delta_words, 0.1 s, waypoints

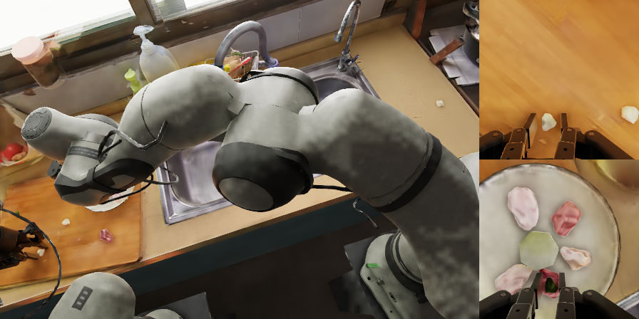R -454 759 331, -5 100 8, 20 -7 98, 22. L -672 779 135, 1 100 0, 62 0 78, 33. Camera 807, -11 89 44, 99 12 0

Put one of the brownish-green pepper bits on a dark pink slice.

R away 1 cw 1 open 2 L right 0 tipaway 0 close 33
